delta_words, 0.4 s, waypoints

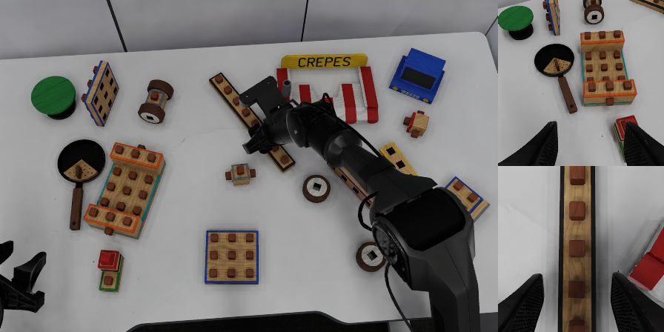R 32 893 469, -29 87 40, 81 0 59, 47. L -322 734 183, 22 67 71, 95 1 -31, 45. Camera 940, 0 92 40, 100 0 0

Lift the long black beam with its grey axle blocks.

R left 10 down 30 away 13 tipaway 0 close 1 L right 0 open 1
